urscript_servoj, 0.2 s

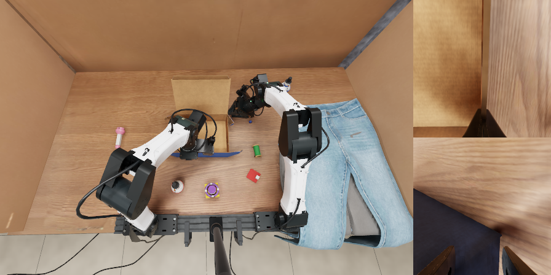R joints 6 137 104 -50 -44 10, 460 -89 51, 2 70 -72, -2 -72 -70, 33. L joints -28 106 67 -53 1 63, 274 96 61, -3 0 -100, -100 3 3, 3. Camera 43 25 826, 36 0 -93, -3 -100 -1
servoj([0.1101, 2.3932, 1.8127, -0.8736, -0.7695, 0.1679]) # right
rq_move(162) # right
servoj([-0.4914, 1.8478, 1.1781, -0.9317, 0.0105, 1.0919]) # left
rq_move(248) # left

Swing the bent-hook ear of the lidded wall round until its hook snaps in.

servoj([0.0942, 2.4260, 1.9122, -0.9638, -0.6742, 0.1385]) # right
rq_move(161) # right
servoj([-0.4889, 1.8397, 1.1678, -0.9136, 0.0098, 1.0755]) # left
rq_move(255) # left
